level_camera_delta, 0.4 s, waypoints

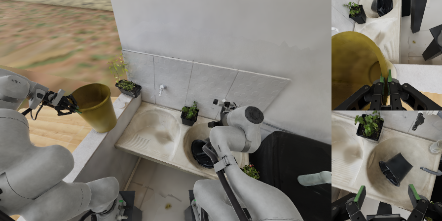R 319 675 464, 0 89 46, 100 0 0, 91. L -494 585 506, 62 78 11, -21 29 -93, 9. Camera 1072, 0 75 66, 100 0 0

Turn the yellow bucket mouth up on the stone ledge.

L500500501500500500491
